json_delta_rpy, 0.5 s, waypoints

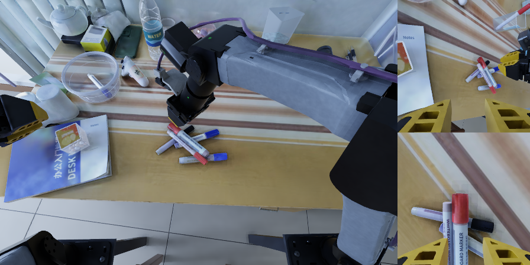R 325 42 89, 4 33 -94, 71 -67 -21, 26. L 247 303 217, 50 -52 -69, 14 -74 66, 25. Camera 56 10 545, 43 -2 -90, -2 -100 1

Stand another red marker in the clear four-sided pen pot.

{"right": {"position": {"x": 1.3, "y": 19.2, "z": -59.3}, "rotation": {"roll": -0.5, "pitch": 0.1, "yaw": -0.5}}, "left": {"grip": 0.26}}
